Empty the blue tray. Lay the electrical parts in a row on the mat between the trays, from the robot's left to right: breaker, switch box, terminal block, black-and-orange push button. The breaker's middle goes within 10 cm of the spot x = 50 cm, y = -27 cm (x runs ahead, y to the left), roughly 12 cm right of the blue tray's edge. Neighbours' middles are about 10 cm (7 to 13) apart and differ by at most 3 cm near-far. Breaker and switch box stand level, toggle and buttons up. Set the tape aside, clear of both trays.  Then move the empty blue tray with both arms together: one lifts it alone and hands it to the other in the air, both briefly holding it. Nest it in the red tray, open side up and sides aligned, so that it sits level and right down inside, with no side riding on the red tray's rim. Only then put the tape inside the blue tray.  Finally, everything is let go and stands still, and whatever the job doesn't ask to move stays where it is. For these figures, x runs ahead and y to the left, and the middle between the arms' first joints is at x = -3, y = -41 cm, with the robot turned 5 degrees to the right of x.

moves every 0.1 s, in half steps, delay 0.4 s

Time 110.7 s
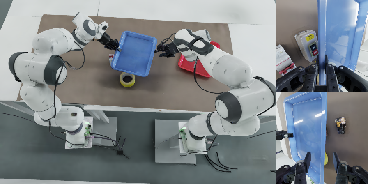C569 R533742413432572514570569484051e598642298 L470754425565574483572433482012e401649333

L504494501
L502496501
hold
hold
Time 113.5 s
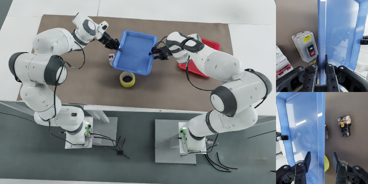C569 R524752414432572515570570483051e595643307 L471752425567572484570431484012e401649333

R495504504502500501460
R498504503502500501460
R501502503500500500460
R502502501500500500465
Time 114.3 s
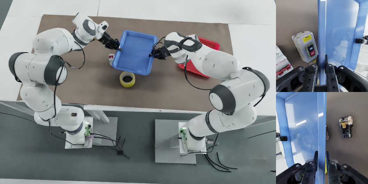C569 R522753415432572515570570484014e594644308 L471752425567572484570431483012e401649333

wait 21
L499502502500500500538
L499502502500500500538
L499502502500500500538
R498498496 L499502502500500500526
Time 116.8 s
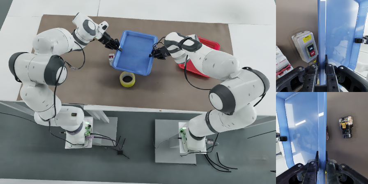C569 R522753415432572515570570484014e594644308 L471752425567572484570431483012e401649333

R493498493 L499502502500500500514
R489498491
R488498492
R490498493
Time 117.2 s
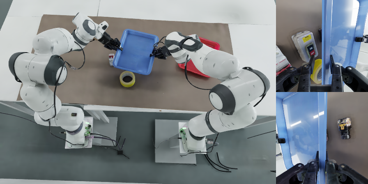C569 R524753416432572516570570483013e594644308 L471752425567572484570431483048e401649333

R493500496
R497500498
hold
hold
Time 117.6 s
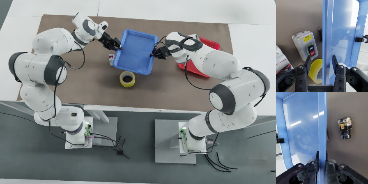C569 R523753415432571516570570484013e594644308 L471752425567572484570431483050e401649333

hold
hold
hold
hold
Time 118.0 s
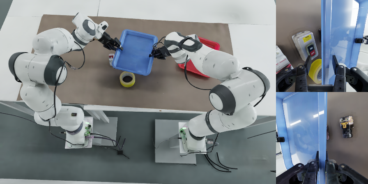C569 R522752414432572515570570484013e594644308 L470752425568572484570430484050e400649332

hold
L486486503
L471472507
L452450511
L436432513
L433428510
L426428506504496515539
L421432500504494527539
L437442494501492527538
R522502500 L433442489502488533525
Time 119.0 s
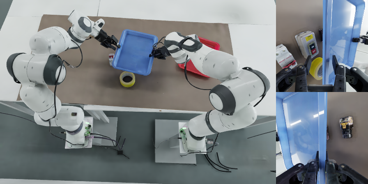C569 R522752415432572516570570484013e594644308 L463745428569571484569429484051e399648330

R542502502 L424446488500484539513
R543500500 L435456490501486534500
R560498500499502502490 L436456488500486532500
R574494497 L435458490502486533500
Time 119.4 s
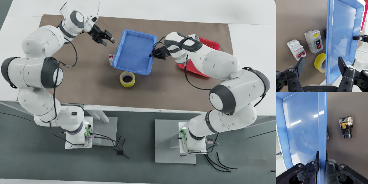C569 R523753415432572516570570484013e594644308 L454738429561578487576437483088e398646325

R589494497 L430460489501484534500
R596492497501500503490 L429456491501484534500
R599492496 L430454489501484534500
R597494495 L430454489503484536500
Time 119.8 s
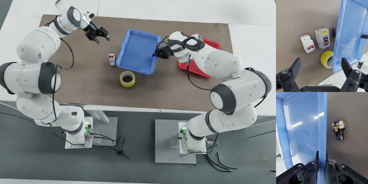C569 R531754417433573517570569481013e596643307 L445733428549587491586450487089e398644319

R572494493 L445462492503486528500
R571494495503496502490 L447462493503486528500
R573496496503498502490 L442462493502484530500
R582496497 L436458491502484533500
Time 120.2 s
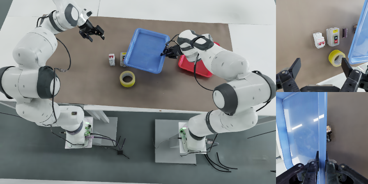C569 R546753418434573518570568479013e598643305 L435729428535594494593465491089e398644314

R568494495 L448462492504486527500
R573494496 L452462492504486527500
R576492498502498504490 L451464491504486527500
R585492499 L447462493503486528500
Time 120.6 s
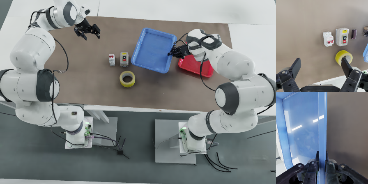C569 R560753419434573519570568478013e601643304 L426725427521598496598479496089e398643311

R569492501 L457466493503488524500
R572490505505496503490 L463468494504488519500
R574490509505496503490 L467472495504488519500
R582488511 L468472493504488519500
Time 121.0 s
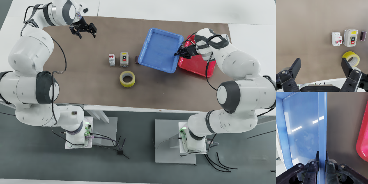C569 R572754418435573520569568477013e603643304 L420721427511599498599489499089e398643309

R569490512503498502490 L474474495503490517500
R572492515 L482478495504492512500
R575496517 L486480496503492509500
R586498519502496504490 L489482495502494508500
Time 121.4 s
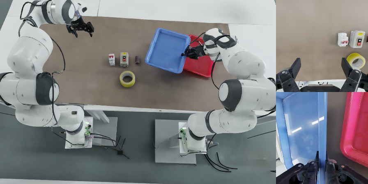C569 R584753418435573521569568476013e604643304 L416719427504600498600496502089e399643308

R573502520502496504490 L489484495503494507500
R576506522 L489484495503494507500
R581510523501496503490 L492486494503494507500
R589510526 L494490494502496504500
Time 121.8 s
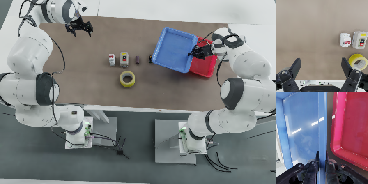C569 R594752418435573522569568475013e606643304 L415719427503600499600497502089e399643308

R575510524 L498494496
R578510524503496502490
R583510524 L498504499
R591510522 L500506500
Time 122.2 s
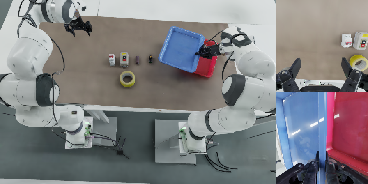C569 R606751419435573523568569474013e608643307 L414717426500600500600500505089e399643307

R576508522501494503490 L500506500
R581508523501496503490 L500506500
R584510522 L500506500
R593510524 L502504501
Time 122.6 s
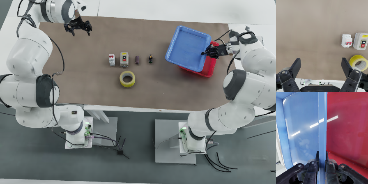C569 R618752420436573525568569473013e610644311 L414716426500600500600500505089e399643306

R578510521502494501490
R572522522
R562530520502494501490
R554534520502494504490
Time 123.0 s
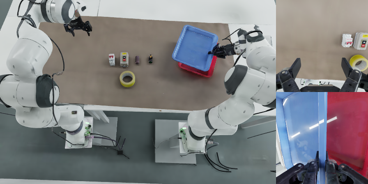C569 R630751421436573525567569472013e613646315 L414716426500600500600500505089e399643306

R548534518502494504490
R543528519502494504490
R528528519505494503490
R517526518505494503490
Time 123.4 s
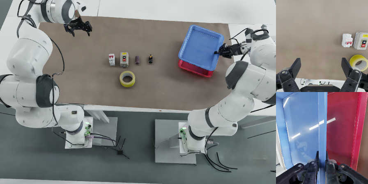C569 R640753422437573526567568471013e615648320 L414716426500600500600500505089e399643306

R508526517504494505490
R505526518506494506490
R507526519507494504490
R508526520507496504490
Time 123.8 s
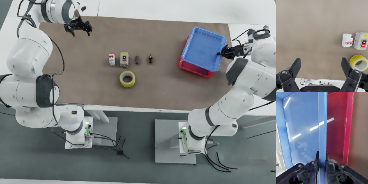C569 R645757422437574525568567470013e617650324 L414716426500600500600500505089e399643306

R507520522507496504490
R506516523507496504490
R506512523508498506490
R504510522508498506490
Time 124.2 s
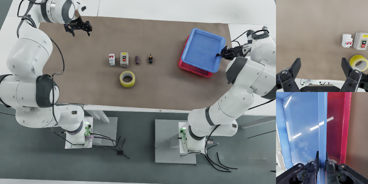C569 R645760422437574523568567470013e618650326 L414716426500600500600500505089e399643306

R504508522508498506490
R503508524508498506490
R504508519507498504490
R500506514504498505490
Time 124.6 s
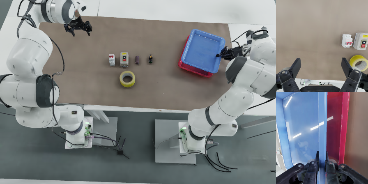C569 R645761422437574523568567470013e618651327 L414716426500600500600500505089e399643306

R499502509
R497498505
R497496501
R497494498
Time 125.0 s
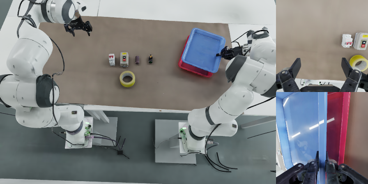C569 R646762424436572525567569473013e619652329 L414717426500600500600500505089e399643306

R498494496
R498496496
R498496496
R498502499504500493490
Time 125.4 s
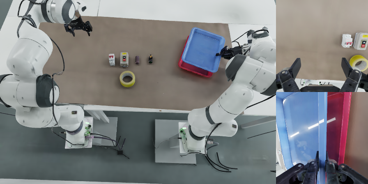C569 R646762425435572525567570474013e619653330 L414717426500600500600500505089e399643307

R499510502509500487490
R501518503513500480490
R497522501517502475490
R490526493512502482490
R485528490509502487490
R485530487504502493490
R489534491503502495490
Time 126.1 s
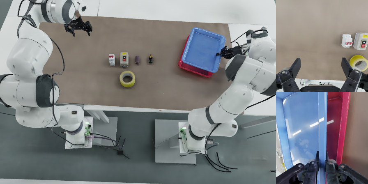C569 R648765427441575529572566478013e619653330 L414717426500600500600500505089e399643307

R491536492
R493540493
R494534494
R494530491
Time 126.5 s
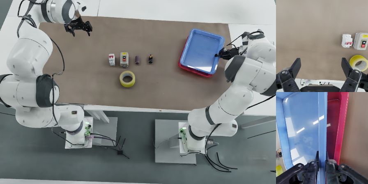C569 R646768427442576531574564479013e618652329 L414717426500600500600500505089e399643307

R493524486
R494518487
R494516484
R491512482
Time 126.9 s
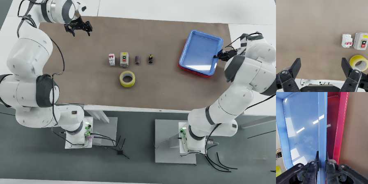C569 R645771426442575531574565480013e618652330 L414717426500600500600500505089e399643307

R491510484
R493508486496500495490
R492508487491500496490
R492508490486500496490
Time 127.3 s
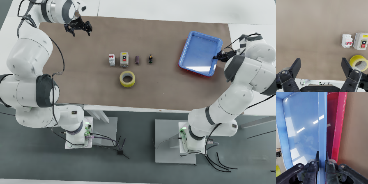C569 R645773425442576531573565479013e618652330 L414717426500600500600500505089e399643307

R494508491482500495490
R494510494479500496490
R499508497478500497490
R502508497481498497490
R505512496485498497490
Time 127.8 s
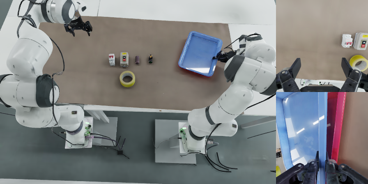C569 R644773425442576530573564477013e618652330 L414717426500600500600500505089e399643307

R508514496489498495490
R506516494489498495490
R507514493489498495490
R505510496491500496490
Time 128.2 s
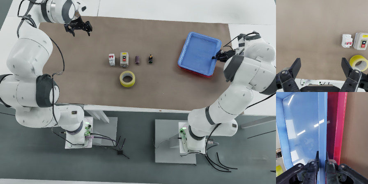C569 R643772425442577526573564474013e618653330 L414717426500600500600500505089e399643307

R504508498495498497490
R502506497
R501504496
R501502496
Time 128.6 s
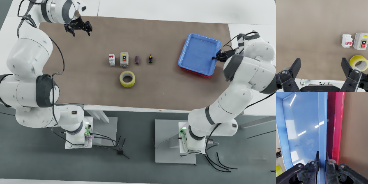C569 R644774425443579523574562472013e618653332 L414717426500600500600500505089e399643307

R501502496
R499502494
R498500496
hold
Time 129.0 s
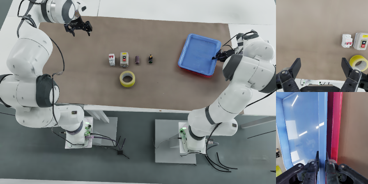C569 R644774425443579522574561471013e617654332 L414716426500600500600500505089e399643307

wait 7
R499498497
R499486497500500500514
R499476497500500500510
R498468499500500500521
R501460503503502499514
R502458504502506501520
R501456506502506501512
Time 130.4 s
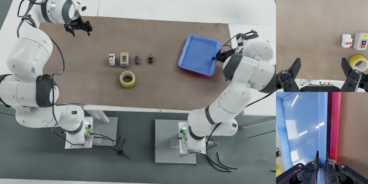C569 R644774424443580521574561472020e617653332 L414716426500600500600500505089e399643307

R501456506501508503522
R501454506499508502513
R500442507499508502510
R500428507499508502500
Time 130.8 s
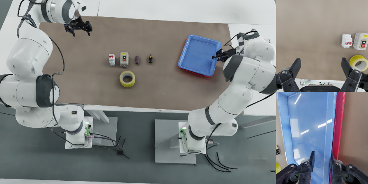C569 R644771423443580521575560474042e617652330 L414716426500600500600500505089e399643307

R501420510499508502500
R499418512499510502500
R499436512499510502500
R501458510500510500500
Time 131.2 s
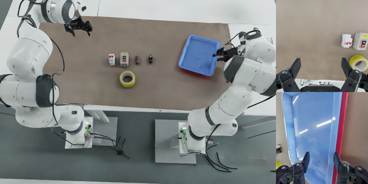C569 R644765423443580520576560475056e616651327 L414716426500600500600500505089e399643307

R503478509499508502500
R504490508499508502500
R503492507497508501500
R504492508497508501500
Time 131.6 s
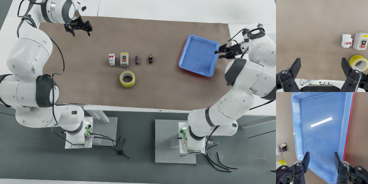C569 R644757423443580521575561475056e616649323 L414716426500600500600500505089e399643307

R503492509499508502500
R503492509
R503494507
R501496506
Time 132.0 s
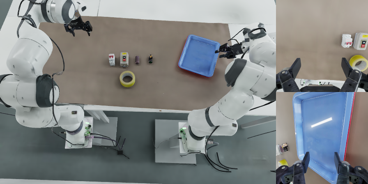C569 R644756423443579521575561473056e616649323 L414716426500600500600500505089e399643307

R499496504
R499498504
R499498504
R499498504
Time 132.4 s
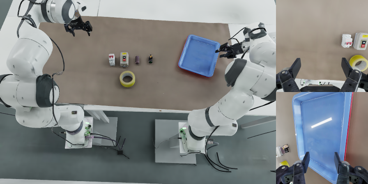C569 R644756424443580522574561471056e616649323 L414716426500600500600500505089e399643307

R498500503
hold
hold
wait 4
R477502492499498497507
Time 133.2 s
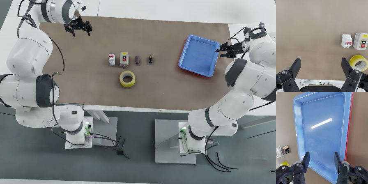C569 R644755424443579523574561471056e615649323 L414716426500600500600500505089e399643307

R457502485497498493508
R429502477497498491507
R410500466495498489500
R404498457494498487500
R405498448493496486500
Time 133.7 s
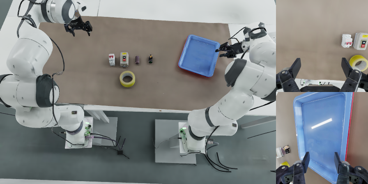C569 R643756425444580523574561471063e615648321 L414716426500600500600500505089e399643307

R409498446493496486500
R410498447494496484500
R435500457494496487500
R435500457494496487500
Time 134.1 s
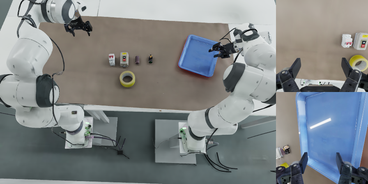C569 R629756423447582522576557471063e611646315 L414716426500600500600500505089e399643307

R432502457494498487500
R425504457494498484500
R439502462496496485500
R435500461496496485500
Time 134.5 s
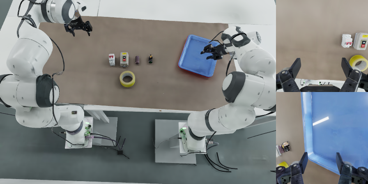C569 R616756418450585520579553470063e608643307 L414717426500600500600500505089e399643307

R433498460496496485500
R426500460494496484500
R441500465496498485500
R440500464496498485500
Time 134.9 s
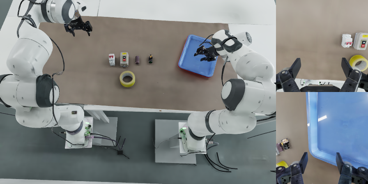C569 R604756415454587518582549470063e605642301 L414717426500600500600500505089e399643307

R438500463496498485500
R427500461497496483500
R443498467497496486500
R440498467497496483500
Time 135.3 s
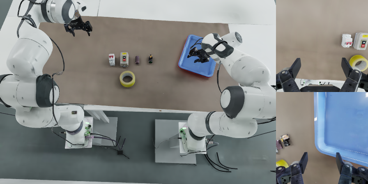C569 R591756411458590515584544469063e603642295 L414717426500600500600500505089e399643307

R439498466497496483500
R430498465497498483500
R445500470497498486500
R442500471498498484500
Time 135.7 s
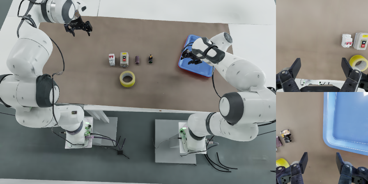C569 R580757407462592513586540469063e601642291 L414717426500600500600500505089e399643307

R441500470497496483500
R430500468497496483500
R446498473498496484500
R442498475498498484500
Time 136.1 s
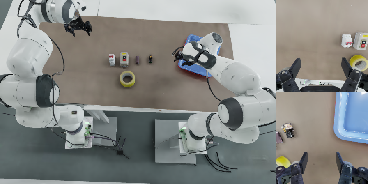C569 R569757403466593511588536468063e600642289 L414717426500600500600500505089e399643307

R442498475498498484500
R430498475499498483500
R443496481500496486500
R439494483498496484500
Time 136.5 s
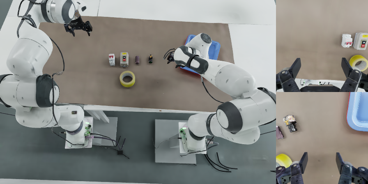C569 R558757399470595509590531468063e598642288 L414717426500600500600500505089e399643307

R435492485498496484500
R423492485497496483500
R436496488496496488500
R431500488494496487500
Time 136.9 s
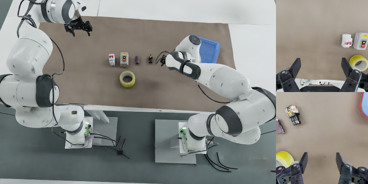C569 R547758395475597508591526468063e596642287 L414717426500600500600500505089e399643307

R428504488493496486500
R417506488491496484500
R430508494492496487500
R424508495492496487500
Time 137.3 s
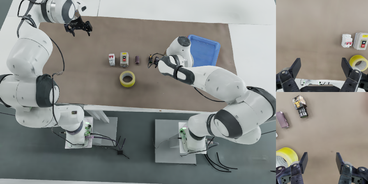C569 R537756391480598508592522469063e594643287 L414716426500600500600500505089e399643307

R422508494492496487500
R413506490491496484500
R427506494492496487500
R422506494492496487500
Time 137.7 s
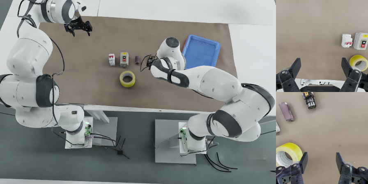C569 R526756387484599506594517469063e592643290 L414716426500600500600500505089e399643307

R420506494493496486500
R410506490493496486500
R424506495493498488500
R429510498493498488500
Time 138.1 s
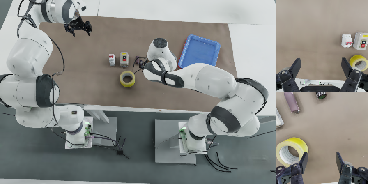C569 R514756383490599504595511469063e589643296 L414716426500600500600500505089e399643307

R438514502493498488500
R442514504493498488500
R446514505495498489500
R452514507495498489500
